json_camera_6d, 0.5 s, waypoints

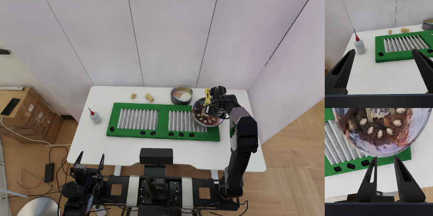R 284 41 991, 3 27 96, 95 29 -11, 29. L -334 226 833, 8 -82 57, 99 12 2, 98. Camera 1054, -2 -53 -85
{"right": {"position": [0.284, 0.041, 0.991], "rotation": [0.306, -0.919, 0.248, 0.951, 0.287, -0.113], "gripper": 0.029}, "left": {"position": [-0.334, 0.226, 0.833], "rotation": [0.082, -0.560, -0.824, 0.993, 0.115, 0.020], "gripper": 0.098}}

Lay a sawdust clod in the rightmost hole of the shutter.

{"right": {"position": [0.271, 0.056, 1.076], "rotation": [0.425, -0.823, 0.376, 0.903, 0.357, -0.241], "gripper": 0.028}, "left": {"position": [-0.334, 0.227, 0.833], "rotation": [0.082, -0.563, -0.823, 0.993, 0.115, 0.020], "gripper": 0.098}}
